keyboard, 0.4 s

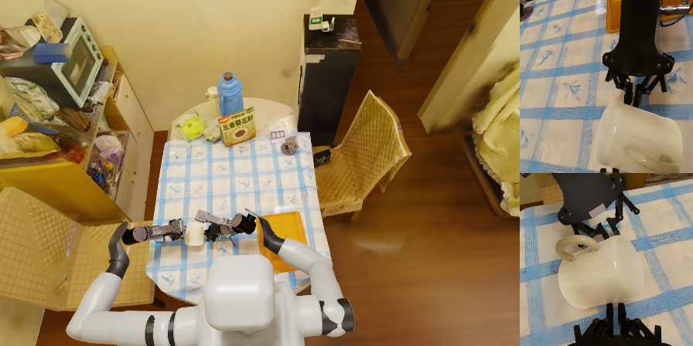R -268 1296 493, -71 69 14, 19 0 98, 6. L -375 1291 510, 51 76 39, 21 33 -92, 7. Camera 1373, -2 85 53, 100 3 0

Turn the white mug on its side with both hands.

R> d13 f11 s10 k21 q2 z2 L> d14 f11 s13 k21 q3
